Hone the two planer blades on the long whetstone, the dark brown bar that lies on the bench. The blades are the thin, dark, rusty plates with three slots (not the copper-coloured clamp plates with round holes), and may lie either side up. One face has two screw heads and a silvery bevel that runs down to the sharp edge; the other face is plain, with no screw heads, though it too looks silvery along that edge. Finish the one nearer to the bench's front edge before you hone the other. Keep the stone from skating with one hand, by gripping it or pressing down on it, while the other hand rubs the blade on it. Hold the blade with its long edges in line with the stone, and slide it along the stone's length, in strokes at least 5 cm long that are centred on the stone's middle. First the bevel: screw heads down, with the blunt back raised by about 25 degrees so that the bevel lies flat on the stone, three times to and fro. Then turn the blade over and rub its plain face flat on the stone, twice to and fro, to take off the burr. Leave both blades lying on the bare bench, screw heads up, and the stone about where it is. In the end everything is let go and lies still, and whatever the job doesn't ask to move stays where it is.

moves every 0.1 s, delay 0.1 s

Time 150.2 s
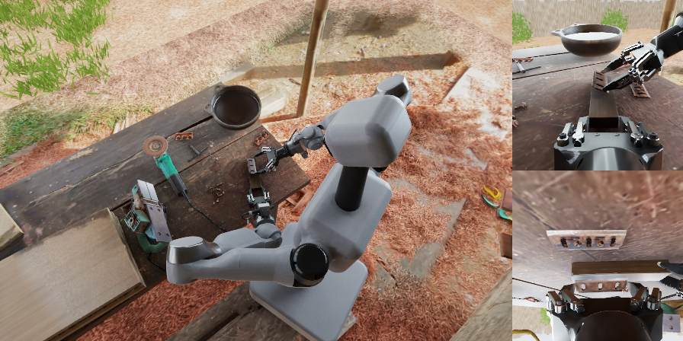C559 R496800431416553487516502401083e637718464 L501805410484541590599501517046e452722302

R502500489
R502501486
R502499486
R502500487
R502500488
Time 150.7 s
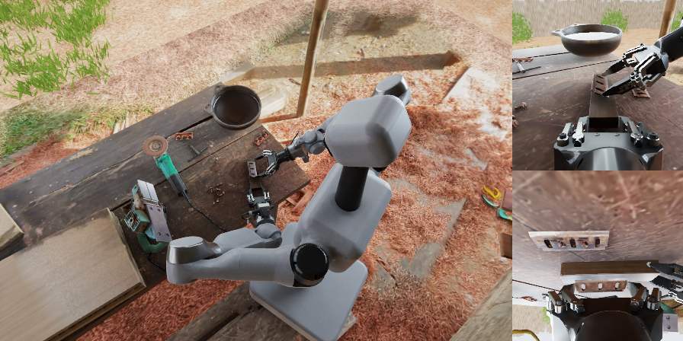C559 R497800425416553488515501401083e635718465 L501805410484541590599501517046e452722302

R502500486
R502499487
R502499487
R502500486500500501490
R502500487
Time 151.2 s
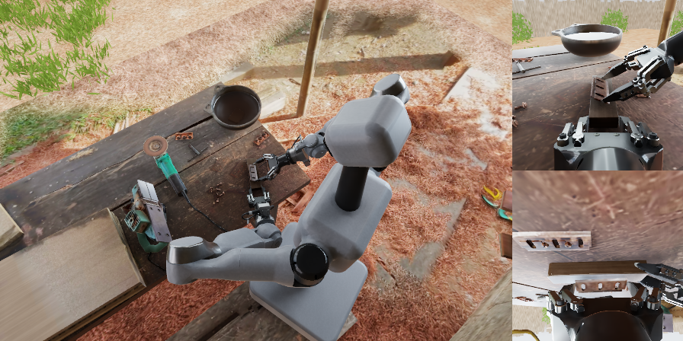C559 R497800421416552488515502401083e634718466 L501805410484541590599501517046e452722302

R503500487
R502499487
R502500487
R500500499
R499500510
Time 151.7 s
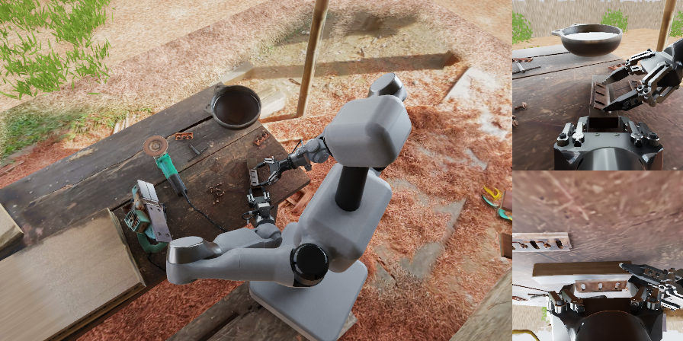C559 R498800415415552487516501401083e632718467 L501805410484541590599501517046e452722302

R498499512
R498499514501500501490
R498499514
R498500514
R497499513
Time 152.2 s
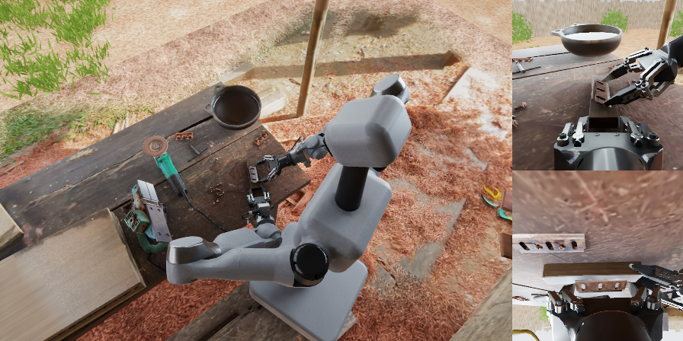C559 R498800420415551487516501401083e634718466 L501805410484541590599501517046e452722302

R497499515
R497499514
R498499514
R498499514500501501490
R498499514
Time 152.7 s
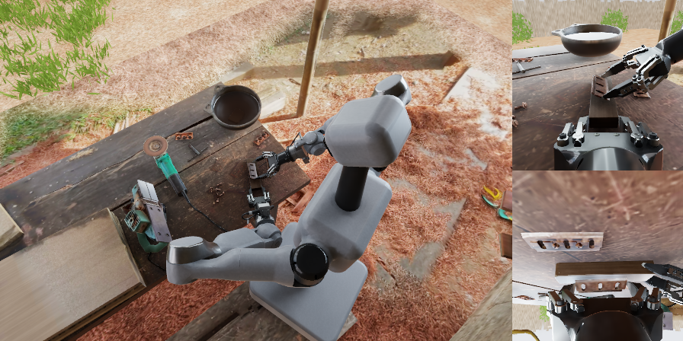C559 R496800426415551487516501401083e636718465 L501805410484541590599501517046e452722302

R498500513
R497499515
R497499513
R500499502
R502499491
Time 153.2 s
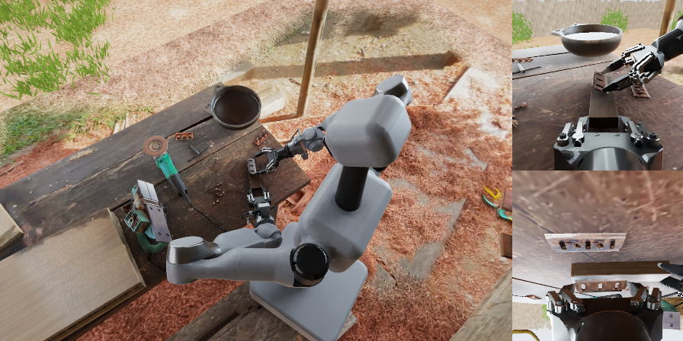C559 R496800430415551488515502401083e637718465 L501805410484541590599501517046e452722302

R502499489
R502499487499499501490
R502499486
R502501488
R502500487
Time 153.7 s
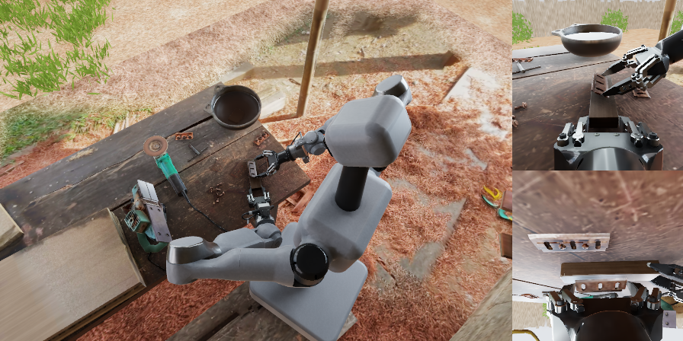C559 R497800426414550487515501401083e636719465 L501805410484541590599501517046e452722302

R502499486
R502499487
R502500487
R502500486
R502500487
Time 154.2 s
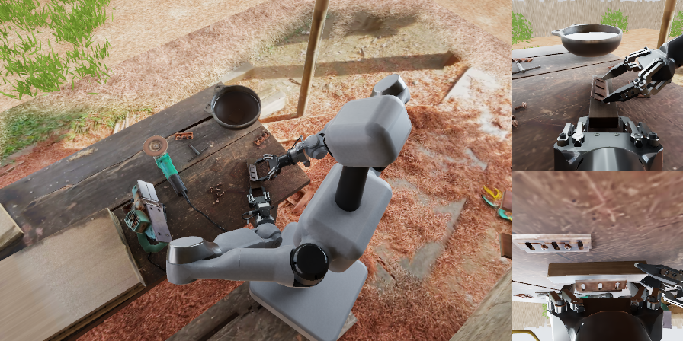C559 R497800420414550487515502401083e634718466 L501805410484541590599501517046e452722302

R502499487500499501490
R502500486
R502500488
R500499499
R499499510
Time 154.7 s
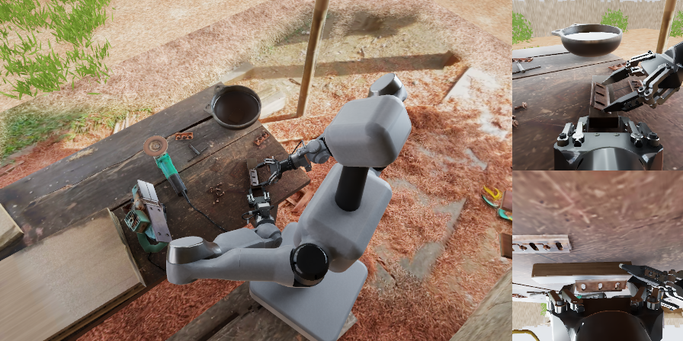C559 R498800415414549486517501401083e632718467 L501805410484541590599501517046e452722302

R498500512
R498500513501501501490
R498499512
R498499514
R498499513
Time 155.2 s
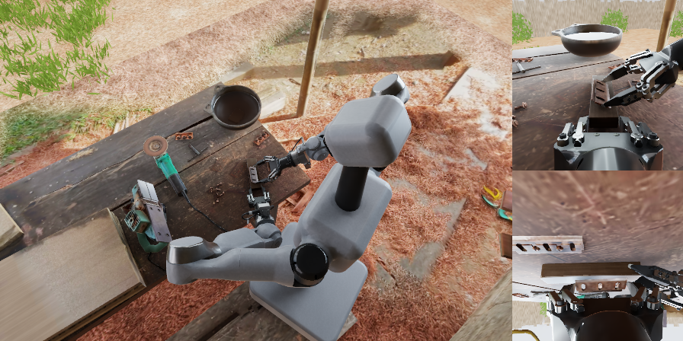C559 R497800420414548486517502401083e634718466 L501805410484541590599501517046e452722302

R498500512
R498499511
R498499510
R498499510
R499500509
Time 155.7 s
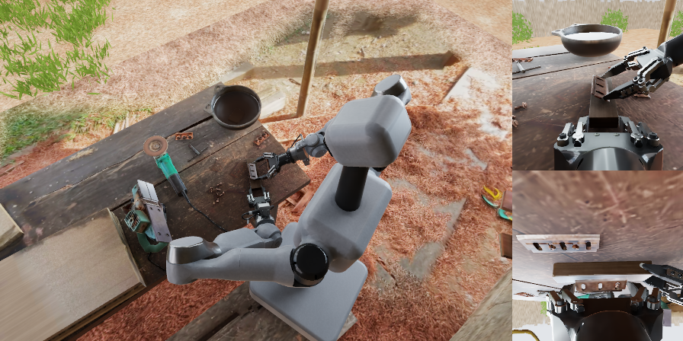C559 R497800424414548486517502401083e635719465 L501805410484541590599501517046e452722302

R499500509500501501490
R499500508
R499500507
R499500507
R499499505
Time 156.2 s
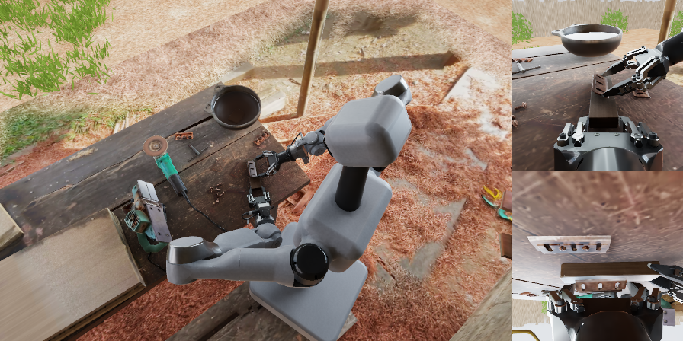C559 R496800426413548486516501401083e636719465 L501805410484541590599501517046e452722302

R499499507
R499499507
R499499508
R499499507
R499499507
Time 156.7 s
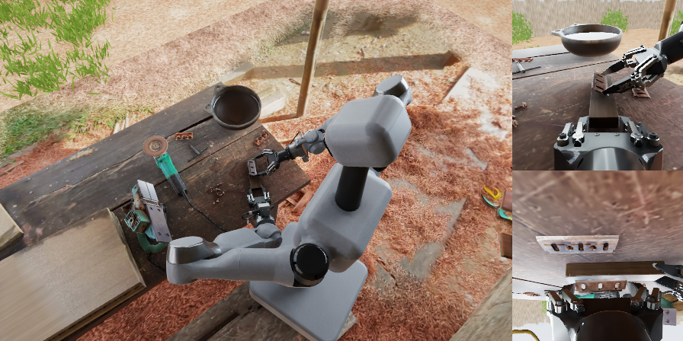C559 R496800428413548487516501401083e636719465 L501805410484541590599501517046e452722302

R499499508
R499499507
R499500505
R500500503
R500500502
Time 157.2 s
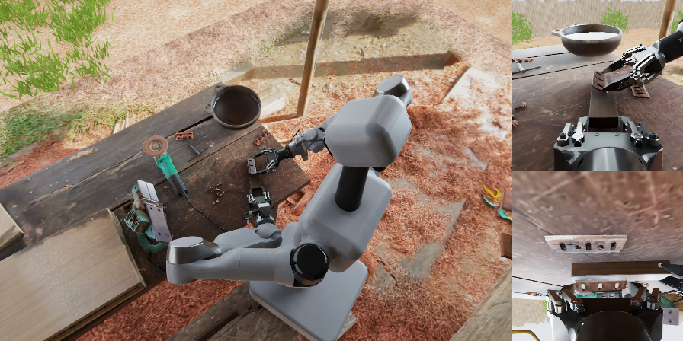C559 R496800430413548487516501401083e637719464 L501805410484541590599501517046e452722302

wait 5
R501499495
R501499489
R502500487
R503501485
R503501484499499501490
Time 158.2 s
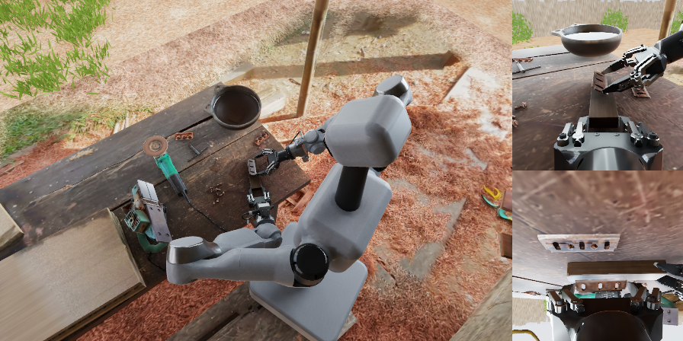C559 R496799428413547488515502401083e636719465 L501805410484541590599501517046e452722302

R502500486
R502501486
R502500485
R503500485
R502500486
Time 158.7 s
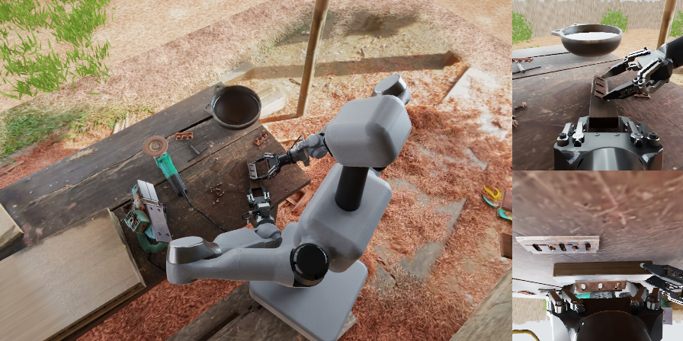C559 R497799423412547487515502401083e635719465 L501805410484541590599501517046e452722302

R502500484
R502500485
R503500485
R503500484500500501490
R502500485
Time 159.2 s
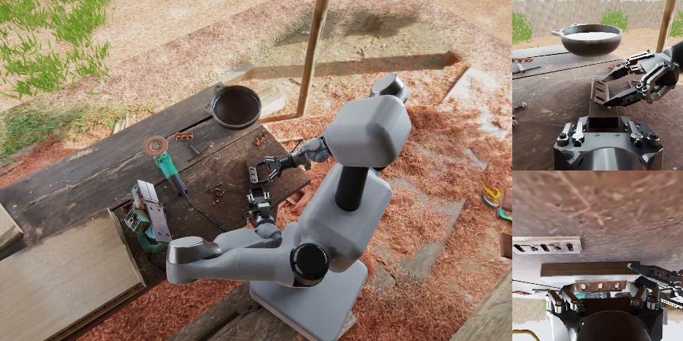C559 R498799417412546488515502401083e633719466 L501805410484541590599501517046e452722302

R501501497
R499500508
R498500511
R498500511
R498500511
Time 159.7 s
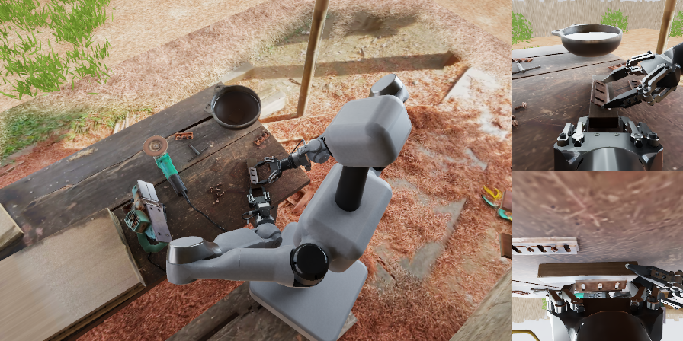C559 R498800418412546486516501401083e633719466 L501805410484541590599501517046e452722302

R498500512
R498500511
R499500510500500501490
R499500510
R499500508
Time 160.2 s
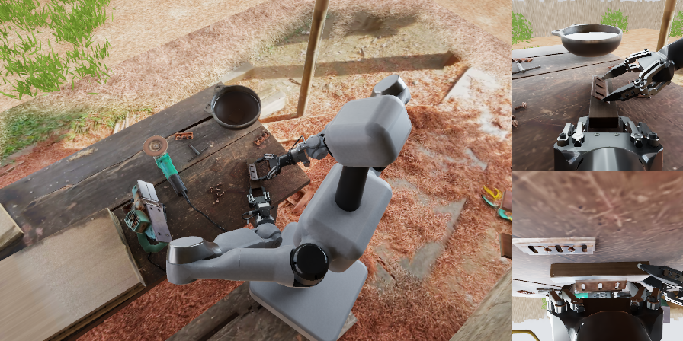C559 R497800423412545486516501401083e635719465 L501805410484541590599501517046e452722302

R498500508
R498500508
R499500508
R499500507
R499500506
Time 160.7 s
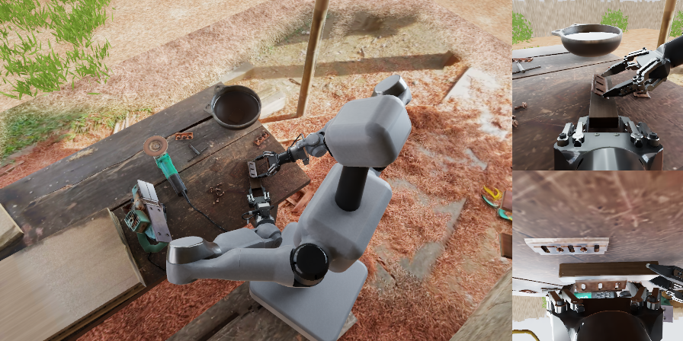C559 R496800426412545486516502401083e636719465 L501805410484541590599501517046e452722302

R499500506
R500500504
R500500504
R499500504
R499500506
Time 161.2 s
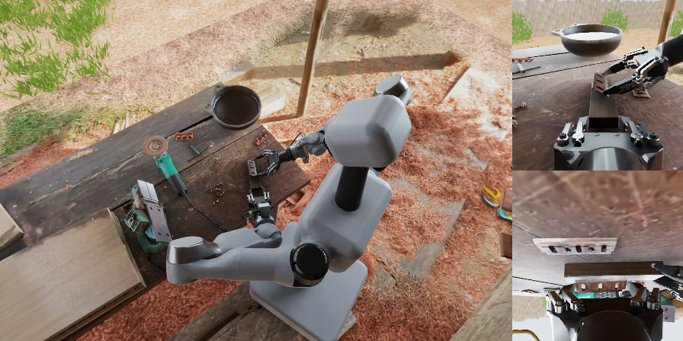C559 R496800428412545487516502401083e636719465 L501805410484541590599501517046e452722302

R499500505
R499500506
R499500506
R499500505
R500500503
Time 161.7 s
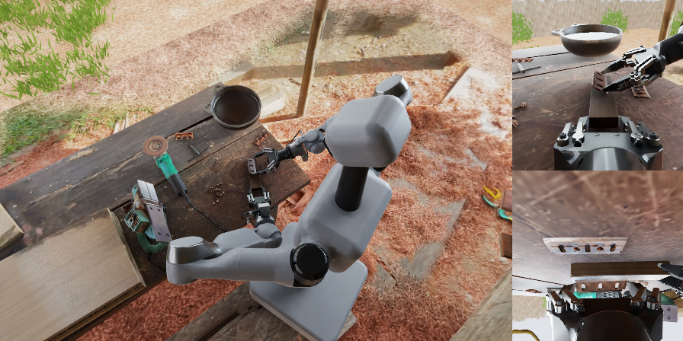C559 R496800431412545487516502401083e637719464 L501805410484541590599501517046e452722302

hold
hold
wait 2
R503495498498499501490
R506490495496498501490
R507488494496498501490
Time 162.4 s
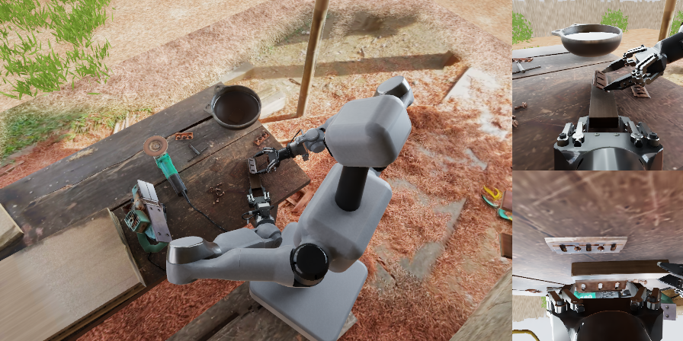C559 R497799430412544485517500401083e639719463 L501805410484541590599501517046e452722302

R506487492496498501490
R506489493496498501490
R507490492496497501490
R508491491495497501490
R509490491495497501490
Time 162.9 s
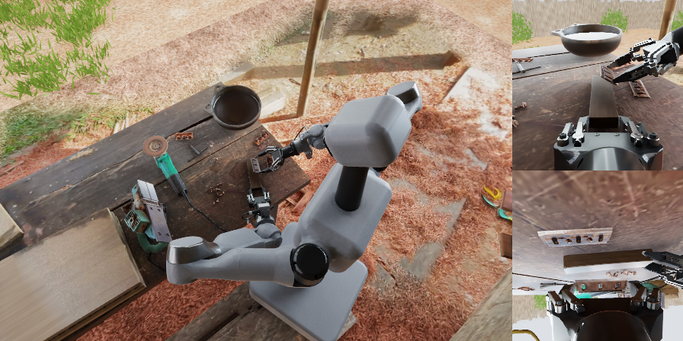C559 R501793427412542477522492403083e647721458 L501805410484541590599501517046e452722302

R509491491495497500490
R507492493496498500490
R507493492495497501490
R509493490494496501490
R510494492494497501490
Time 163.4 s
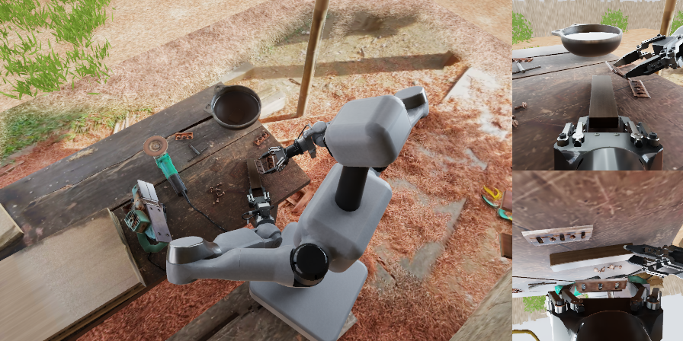C559 R505790423413539469527484405083e653723454 L501805410484541590599501517046e452722302

R510495492494497501490
R508497494496498500490
R503499499480507492490
R501500499462515484490
R500500498456517482490
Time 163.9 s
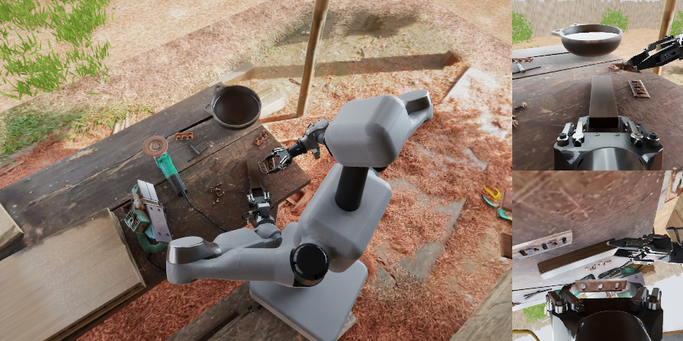C559 R508788421414536464520459411083e656724451 L501805410484541590599501517046e452722302

R500501499456517482490
R501502499456517481490
R501502499456517481490
R500501498456517482490
R501501498457517482490
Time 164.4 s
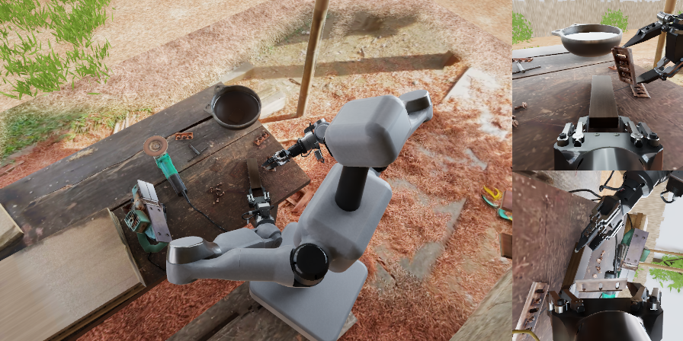C559 R508788423415536462474408472083e656724451 L501805410484541590599501517046e452722302

R501502497456516481490
R501501497456516481490
R501501497456517481490
R501502498456517481490
R501501497456517482490
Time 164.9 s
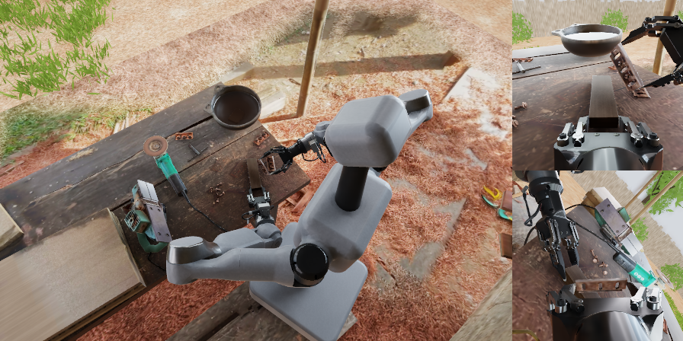C559 R509790423415534461448435556083e655723451 L501805410484541590599501517046e452722302

R501501498456517481490
R505505493473507489490
R509507489490498497490
R511510490494496499490
R510509491494497499490
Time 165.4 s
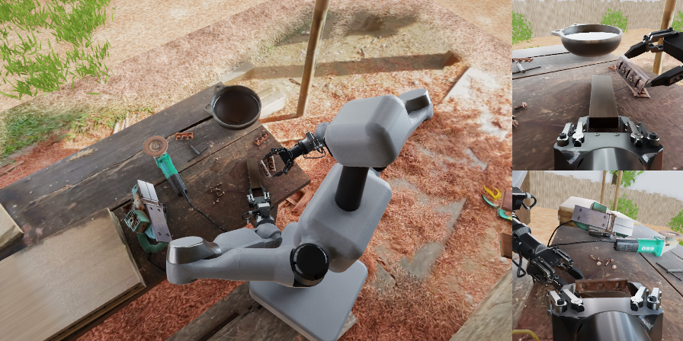C559 R512792419416531456450483585083e655723451 L501805410484541590599501517046e452722302

R511510491495497499490
R511510490495496499490
R508508492496497499490
R507508493496497500490
R508507492495497500490
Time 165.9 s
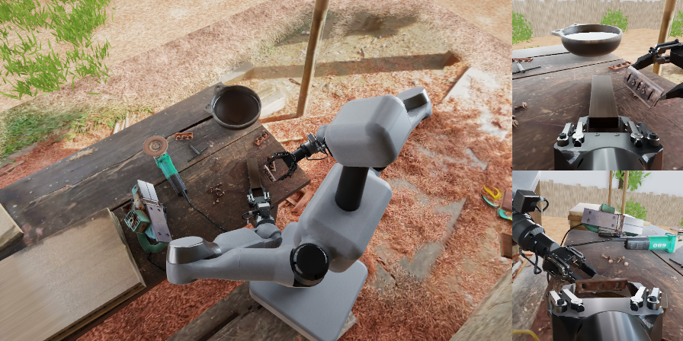C559 R516795416418528450445489583083e653722453 L501805410484541590599501517046e452722302

R509510493495497499490
R508508493496497499490
R508507493497497499490
R507506493497498499490
R506506494497498499490
